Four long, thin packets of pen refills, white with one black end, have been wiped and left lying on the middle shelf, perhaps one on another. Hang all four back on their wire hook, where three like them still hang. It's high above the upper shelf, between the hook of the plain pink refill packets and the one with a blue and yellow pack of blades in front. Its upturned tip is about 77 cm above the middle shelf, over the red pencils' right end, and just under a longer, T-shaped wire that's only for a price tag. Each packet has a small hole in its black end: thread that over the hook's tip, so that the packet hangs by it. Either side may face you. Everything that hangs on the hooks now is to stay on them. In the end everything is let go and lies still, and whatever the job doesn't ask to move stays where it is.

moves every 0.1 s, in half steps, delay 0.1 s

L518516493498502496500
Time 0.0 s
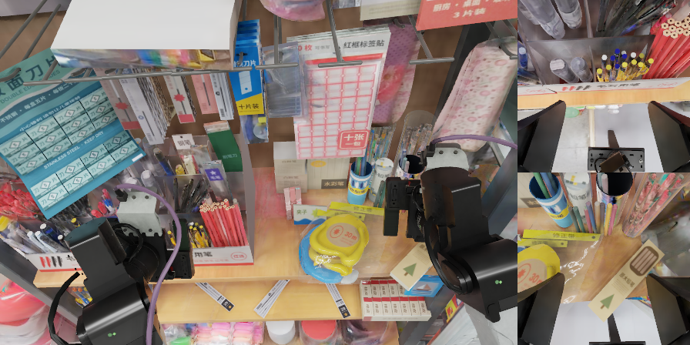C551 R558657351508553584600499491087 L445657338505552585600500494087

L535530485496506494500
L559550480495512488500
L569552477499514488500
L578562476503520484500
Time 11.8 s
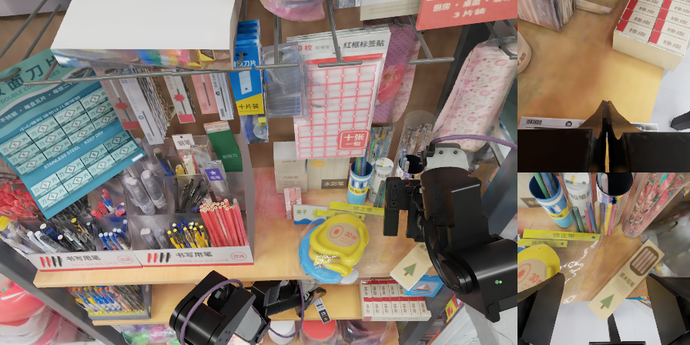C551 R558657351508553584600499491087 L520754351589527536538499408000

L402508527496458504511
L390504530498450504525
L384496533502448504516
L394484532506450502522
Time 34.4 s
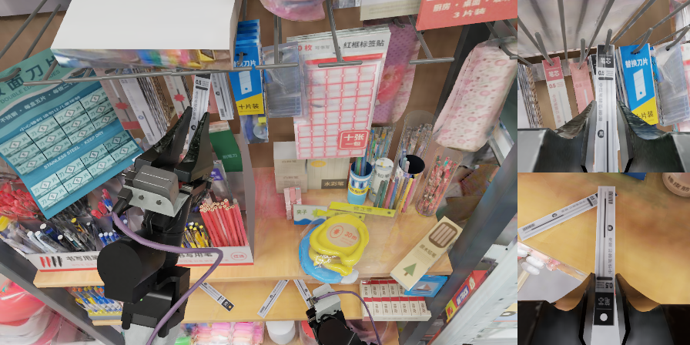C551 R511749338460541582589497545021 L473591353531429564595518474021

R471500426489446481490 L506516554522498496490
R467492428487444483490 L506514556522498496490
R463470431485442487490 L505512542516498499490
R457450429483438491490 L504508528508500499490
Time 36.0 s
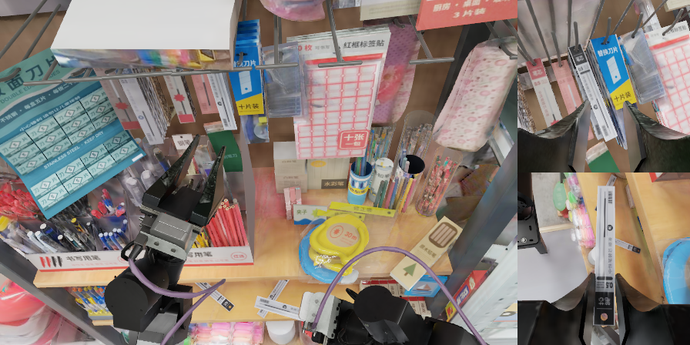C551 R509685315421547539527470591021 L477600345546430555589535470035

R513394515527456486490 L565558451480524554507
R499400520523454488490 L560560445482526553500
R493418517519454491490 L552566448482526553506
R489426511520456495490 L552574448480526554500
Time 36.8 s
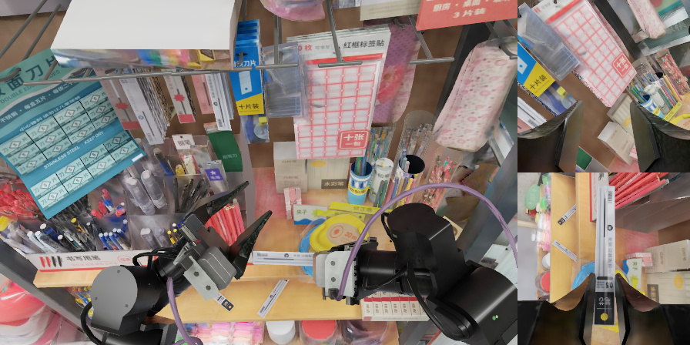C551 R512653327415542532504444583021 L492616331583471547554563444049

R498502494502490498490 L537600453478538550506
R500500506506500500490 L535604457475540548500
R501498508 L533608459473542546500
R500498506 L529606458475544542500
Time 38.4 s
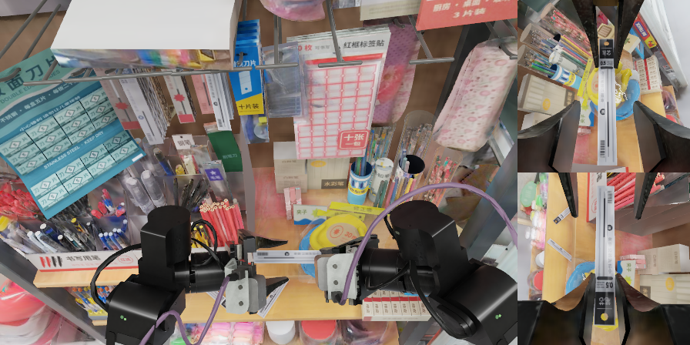C551 R512652327415542532501441581021 L499649323596522514498559420055

L502492494
L502492494
L502492494
L502492494
L502492494
L502492494
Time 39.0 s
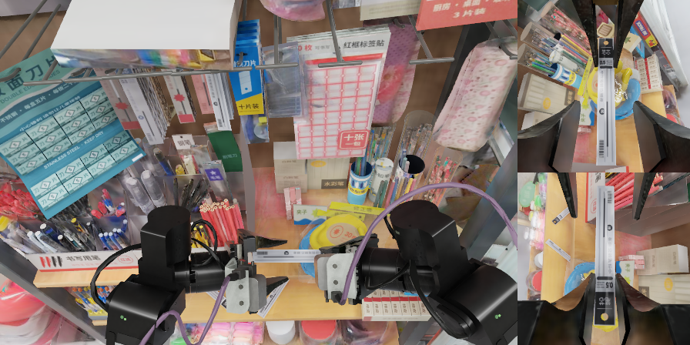C551 R512652327415542532501441580021 L498649323596523515498560420055

L502492494
L502492494
L502492494
L508502501506502500500
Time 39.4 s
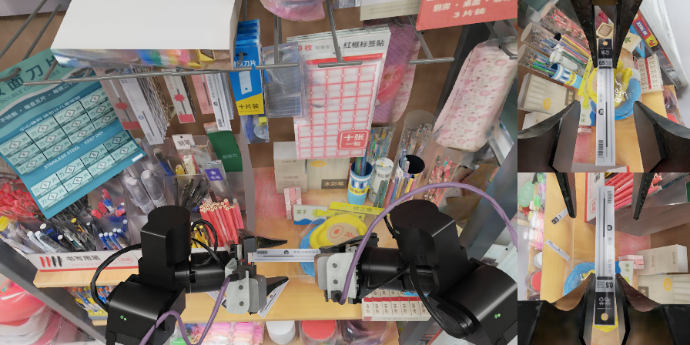C551 R512652327415542533502440580021 L499649323596523515498560420055

L513512509506502498500
L520526523506500498500
L522532532504498496500
L523528536506498494500
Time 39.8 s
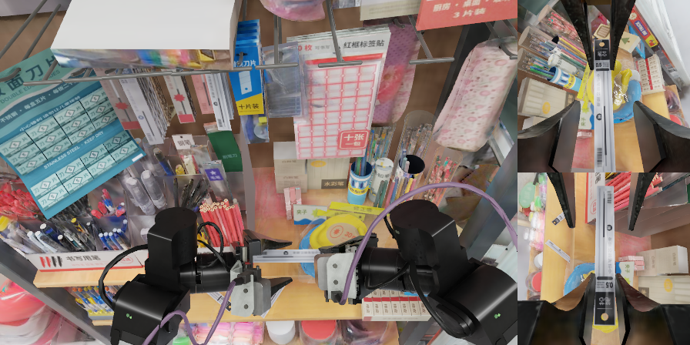C551 R512652327415542532501441580021 L501652324597522513496562422055

L523522536506496494500
L516510529506496494500
L509498519504496496500
L503494512
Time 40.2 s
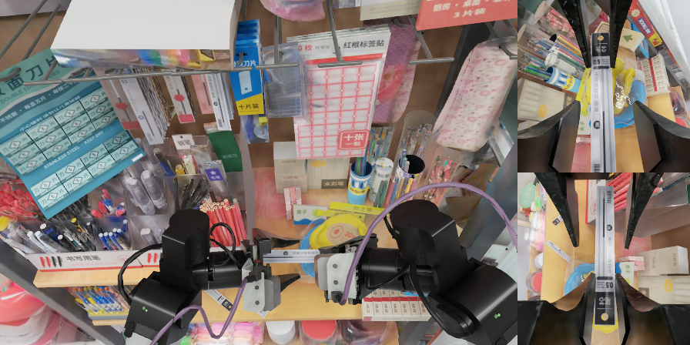C551 R512652327415542532501441581021 L504656328597521513497563423055

L503496508
L502500506498498498460
L502500504498500498460
L502500504498500498469
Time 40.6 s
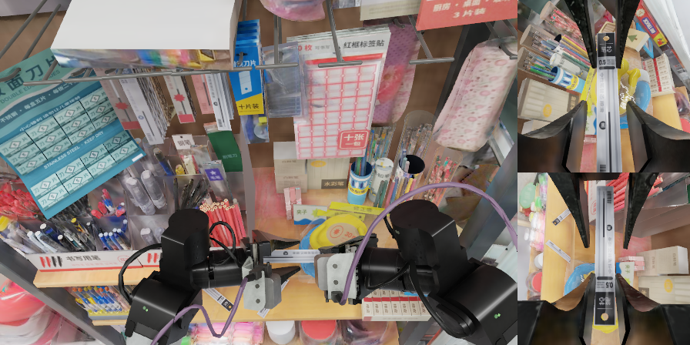C551 R512652327415541532501440580021 L504655329597520514498564424031

L502500504498500498489
L502500504498500498489
L502500504498500498489
L502500504
L502502504
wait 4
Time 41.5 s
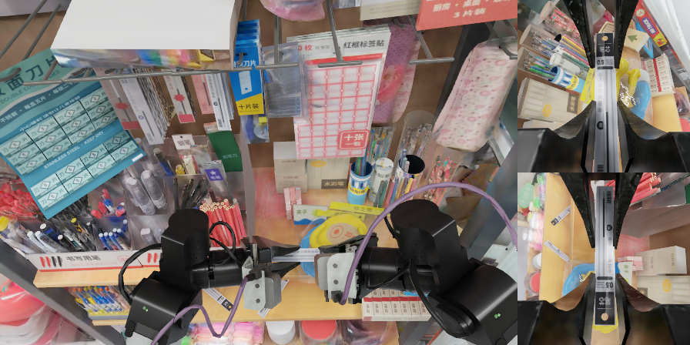C551 R512651327415541532501440580021 L504655329597520515498564423021

hold
hold
hold
hold
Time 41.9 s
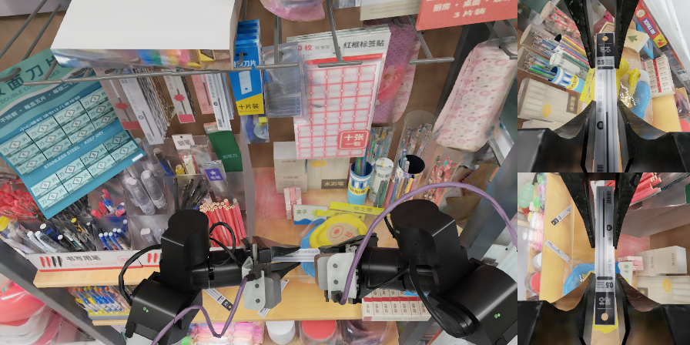C551 R512651327415541532501440580021 L504656329597519515499564423021

hold
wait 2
R502502498498500500540
R502502498498500500540
R500502498498500500532
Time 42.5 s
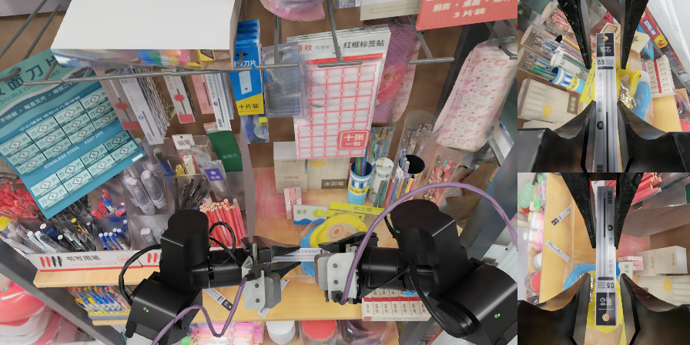C551 R512652327415541532501440580045 L504655329597519515499564424021

R500500500500500500505 L500502498
L498504498
L498504498
L498502496
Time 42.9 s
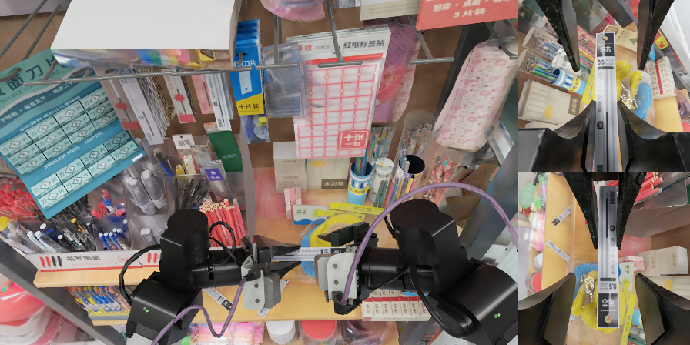C551 R512652327415541532501441580063 L504655329597518514499565424021

L500504496
R519496491498500506500 L498504498
R541492481499500510500 L498504500
R562490471497502516500 L498504500
R569484457499500520500 L498504498
R564484449498500522500 L493506513502488502490
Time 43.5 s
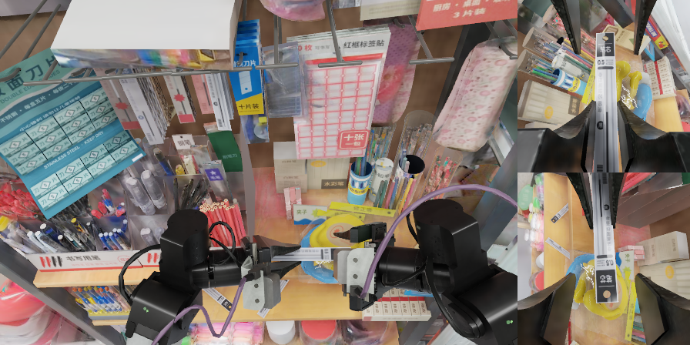C551 R520651328415538536509443582063 L504655329597518514499565424021

R554488448498498522500 L488510529504478504490
R546516469497512514500 L481506547506466500490
R541542487500528504500 L474494556510458497490
R517578485494526504500 L468468556513452487490
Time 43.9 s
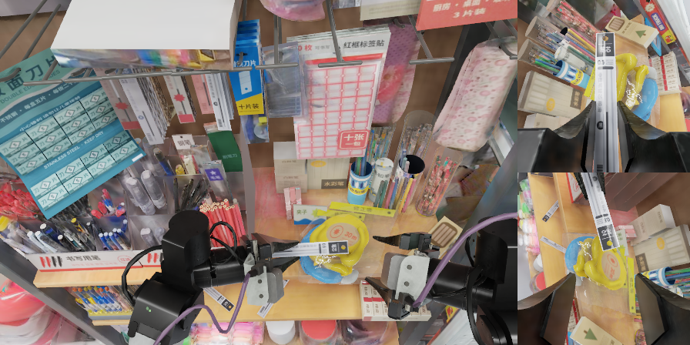C551 R532652324417531546524445580063 L503656332596518522505565424021

R507588487495528508500 L462444557517448481490
R484596495489520515500 L457422549518448471490
R466590504487512521500 L453406542517450463490
R447586522484508523500 L450398530517454457490
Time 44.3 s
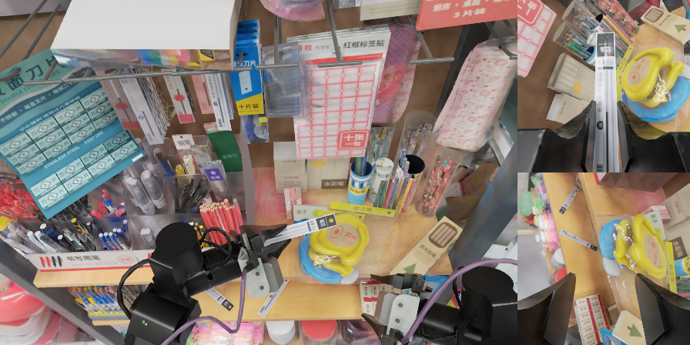C551 R530671316417533546528453584063 L499649338591507541526569432021

R438576531484508523500 L445392520517458455490
R424564532488510523494 L443386510516460451490
R418558534488512525494 L438384507516462449490
R410558537488518523494 L432382501516462447490
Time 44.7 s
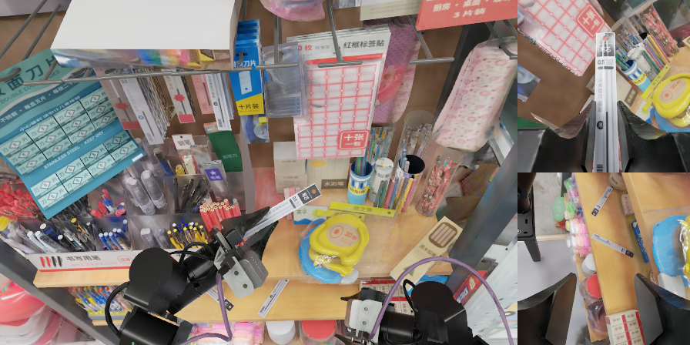C551 R519693315413536534523470592060 L494635338583484554549566443021

R405556541488522523500 L425378495518464445490
R397552540488524523500 L419374490520466444490
R395554542486528523500 L415368484522466442490
R397552542486532525495 L417370484524468442490
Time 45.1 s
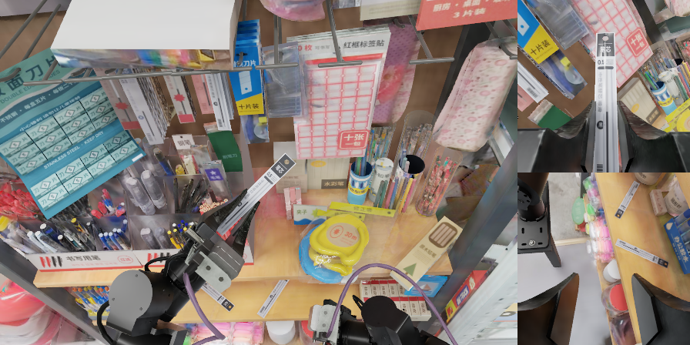C551 R504711314412539528523483596056 L487621338569463562570555455021

R397548544486534527495 L419372486524470442490
R399546549488536529495 L420382498520470444490
R402546553490536531500 L420390508516470445490
R400542561496540532500 L427406519512472449490
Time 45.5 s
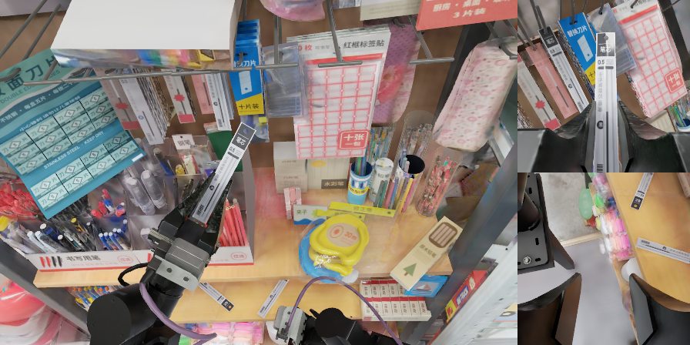C551 R490731316416546530531496595050 L479605336551442563586540468021

R395530570503540536500 L432422527509474453490
R388518584513542535500 L440438526507476461490
R383508597521544535500 L443446520506478466490
R376484615525544534500 L455460509504484476490
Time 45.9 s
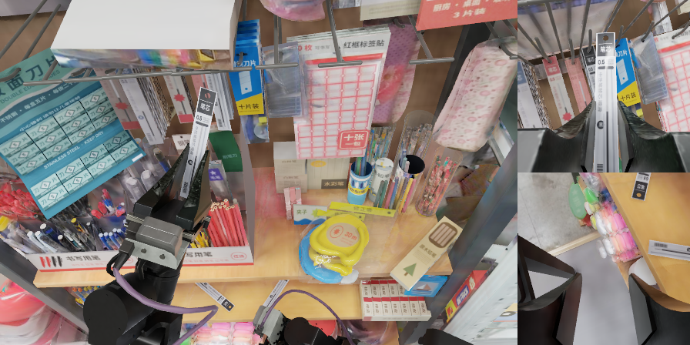C551 R478751322422549539544500590050 L473595340535431564594525476021

R375470629527544536500 L462472501503486482490
R397462632523542534500 L482490497499492492490
R423470626516538529500 L498504498496498500490
R450476610508530522500 L498506500
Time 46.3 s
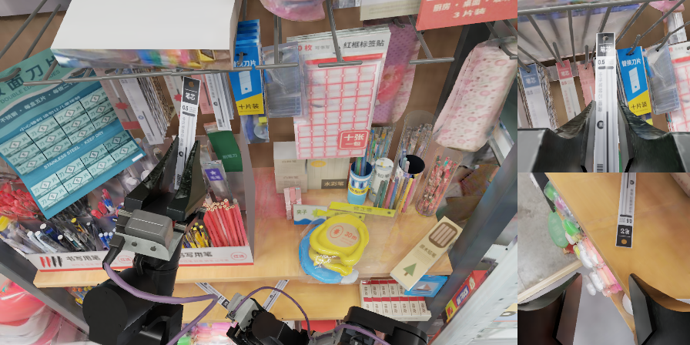C551 R461755337425539553557496582050 L470592341529428563596521479021

R465482597501524516500 L496504500
R477484564501518512500 L494504502494496500490
R485488537501512510500 L494504502494496500490
R491502509498504502500 L492504501496496500490
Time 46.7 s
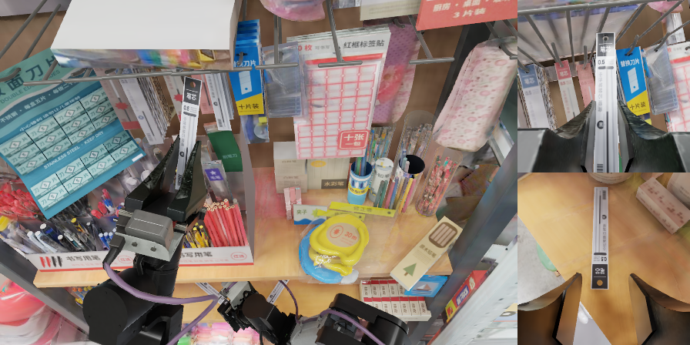C551 R456753349428534560564499577050 L471592341530428563595521479021

R494508498498500500500 L492504503496496500490
R492508497 L494504500494496500490
R494504502 L492504503494496500490
R494504502 L492504503494496500490
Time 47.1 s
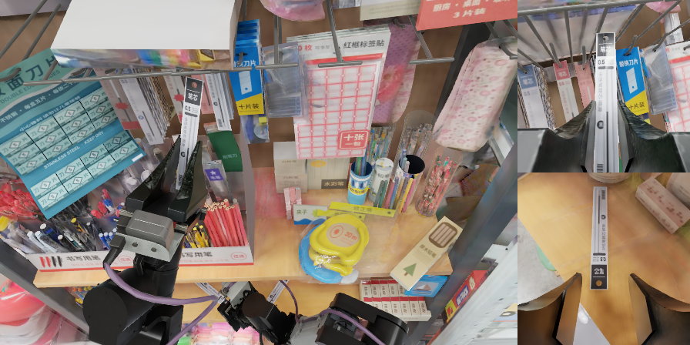C551 R456754349428535560564499577050 L471592341530428563595521478021

R494504502 L492504501494496500490
R494504502 L492504503494496500490
R494504502 L492504503494494500490
R494504502 L490504503494494498490
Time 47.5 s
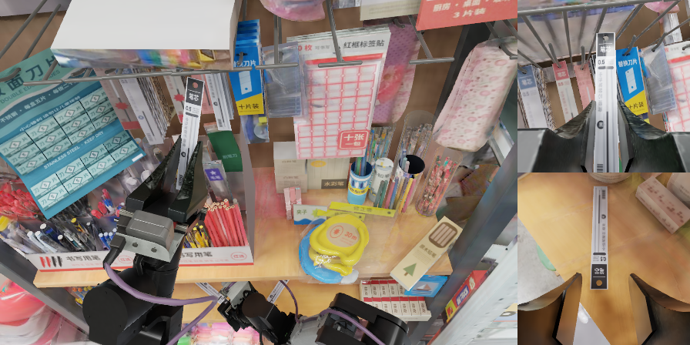C551 R456754349428535560564499577050 L471592341531429563595522478021

R494504502 L490504503494494498490
R494500502 L490504503494494498490
R492494505 L490504503494494500490
R492490505 L490504503494494500490
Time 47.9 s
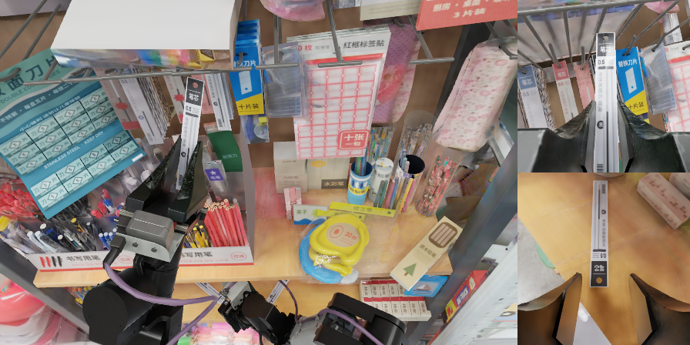C551 R457756349428536560564499577050 L471592341531429563595522478021

R492488503 L490504503494494500490
R492490503 L490504503494494498490
R477492512 L494488506500496500490
R461496521 L497472510504496500490
R446500530 L497466518
R444504530500500502500 L494464527502494498490
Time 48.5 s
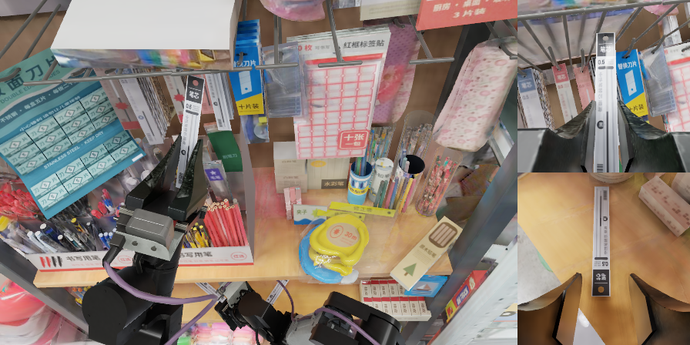C551 R453756351428535560564500577050 L471590341532428562595522477021

R469522518498500496500 L491478521500494498490
R494538504495500490500 L491486511
R512552495493500486500 L492498503
R516556493493500486500 L494502500498496498490
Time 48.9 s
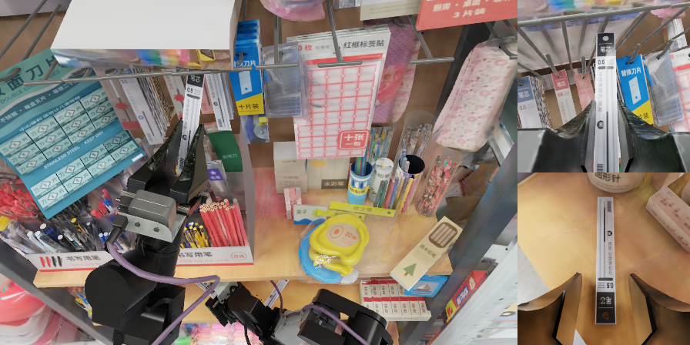C551 R448759353428536560564499577050 L472588345531428562595523478021

R518554493493500488500 L492502501
R519562491491500485500 L492504503
R521564490491500485495 L492504503498496498490
R525564490491500481495 L492504503
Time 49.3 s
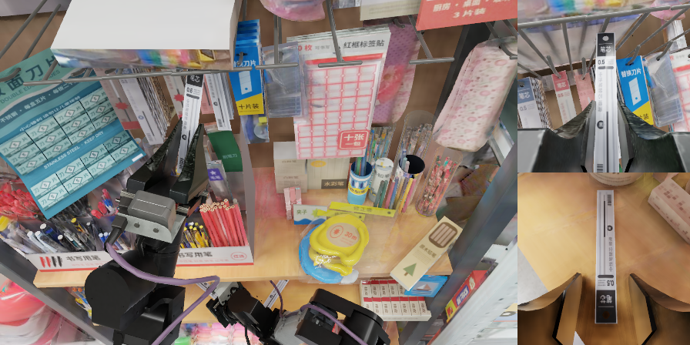C551 R448760353428536560564500577049 L472588344531428561595523478021

R525562490493500480492 L492504503496496498490
R525560490491500481494 L492506503496496498490
R523558490491498481478 L492506503496494498490
R523556490493498482481 L492506505496494498490
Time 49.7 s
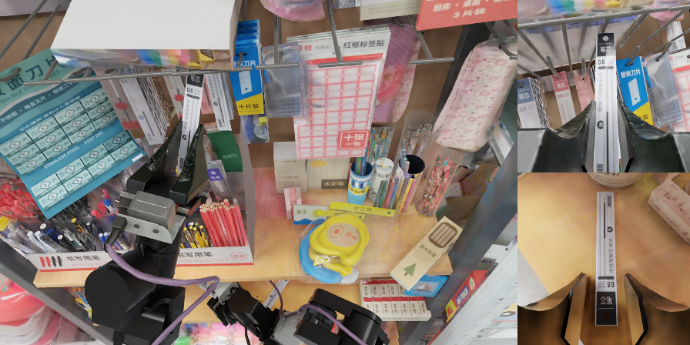C551 R448760354428535560564500577037 L472588344532427561595523478021

R521554490493498482477 L492506505496494498490
R519550491493498482487 L492506505496494498490
R518544493493498484490 L492506505496494498490
R514538495495498488490 L492506505496494498490
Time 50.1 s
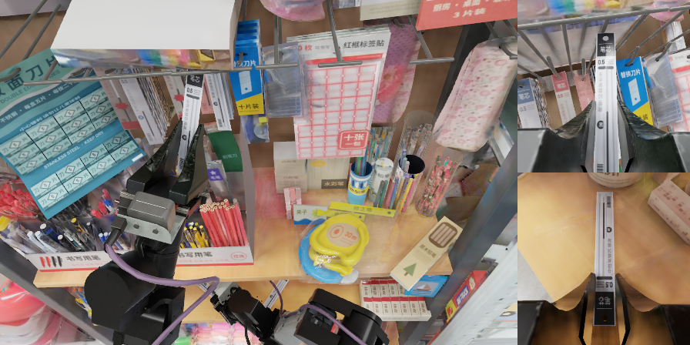C551 R448760354428535560564500576021 L472588344532427561595523478021

R506510500498498494490 L492506505496494498490
R498480504502500500490 L492506505496494498490
R513466491 L490506505496494500490
R528452478502500502490 L490506505496494500490
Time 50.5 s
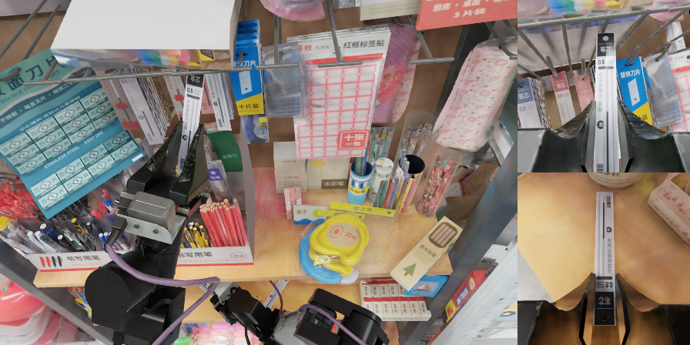C551 R448760354428535560564500576021 L472588344531427561595522478021

R542446469 L492506507496496500490
R546440465 L494506506
R524444478504500506490 L494506506
R513456489504502506490 L494506506
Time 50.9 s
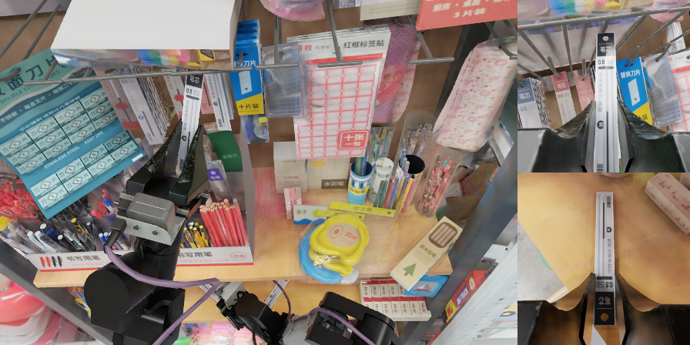C551 R453757349428537559564500577021 L472587344531427561595522478021

R504470498 L494506506
R504480500502500502490 L496506506
R504480502 L498506506
R504478502 L498504506
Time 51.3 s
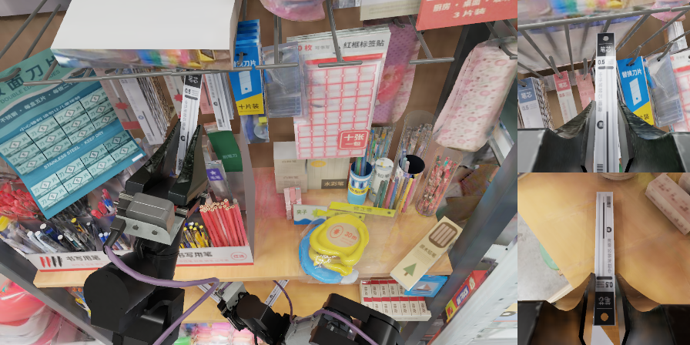C551 R453756348428536559563500577021 L472588344531427561595522479021

R504478502 L498504504
R504478502 L498504504
R504478502 L498502504
R504478502 L498502504
R504478502 L498502504
R504478502 L498502504
R504478502 L498502504
R504478502
R504480502
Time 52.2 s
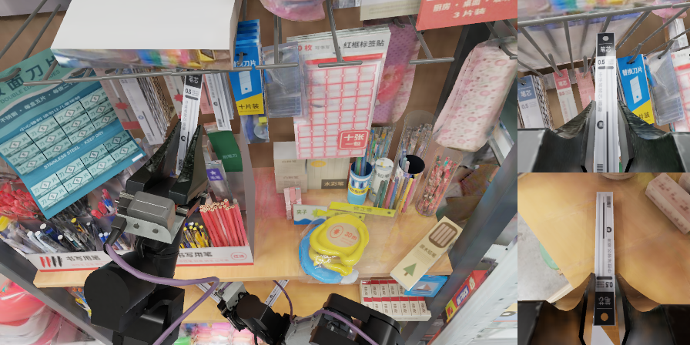C551 R454756348428536559563500577021 L472588344531428562595522479021

R502484502
R504490502
R504492502
R504492502
R504492502
R504492502
R502492502
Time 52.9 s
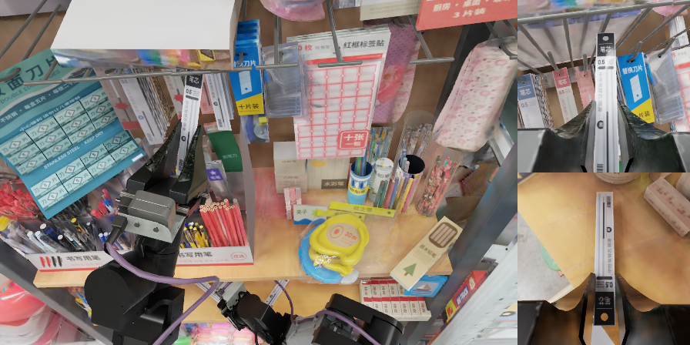C551 R454754348427535559563500577021 L472588345531428563595522479021

R502494502
hold
hold
hold
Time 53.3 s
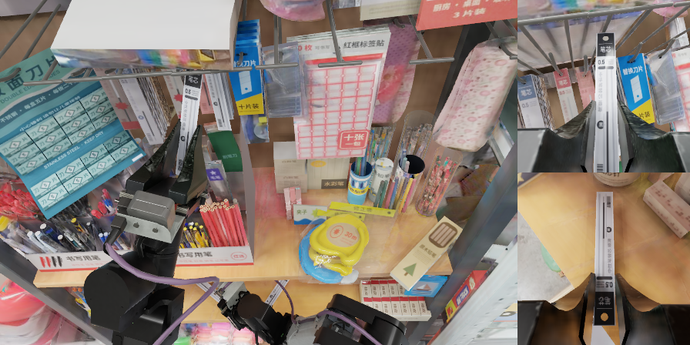C551 R454753348427535559563500577021 L471588344531428563595522479021

hold
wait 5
L500500506
L501502512498498500490
L508512529494500502490
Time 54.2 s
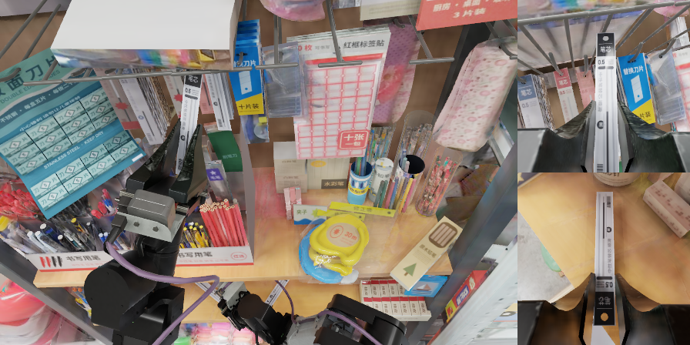C551 R454753348427535559563500577021 L471588345530428563595522479021

L517524541490502503490
L517526539490504503490
L516524533492504503490
L515526537490502503490
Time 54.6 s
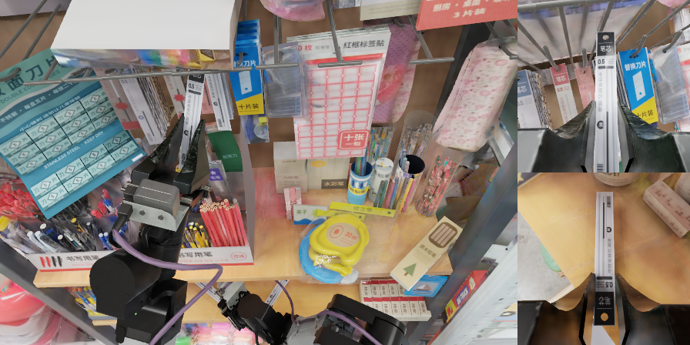C551 R454753348427535559563500577021 L472589348530430565595522479021

L515530545488502503490
L515530545488502503490
L515530545488502503490
L510524533492502503490
L508518522494500502490
L507518520
L507516520
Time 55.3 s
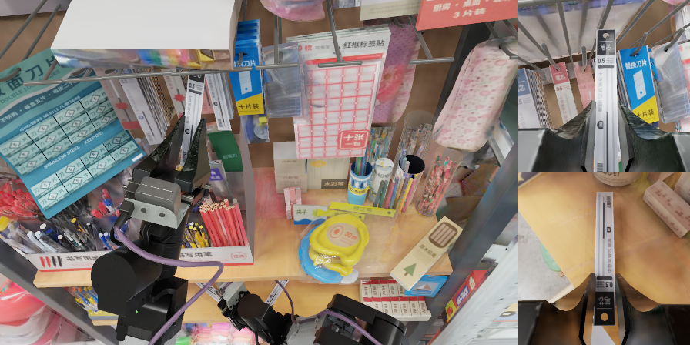C551 R454753348427535559563500577021 L472590349530430565595522479021

L507516520
L507516520
L507516520
L507516518
L507516518
L507516518
L505516518
L505516518
L505516516
L507514514
L505510508
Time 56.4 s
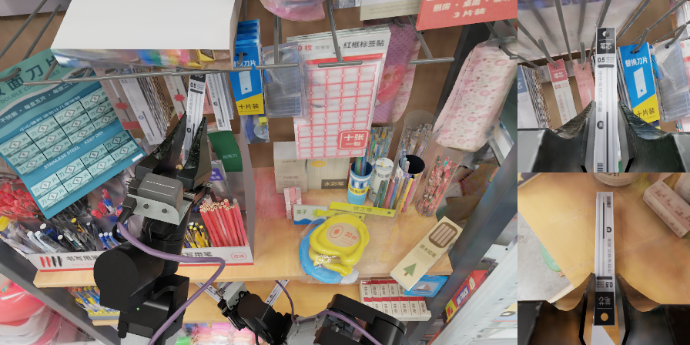C551 R454753348427535559563500578021 L472591351530431566595522479021

L502506502
L502506500
L502506500
L502506500
L502506500
L502506500
L502506500
L502504498
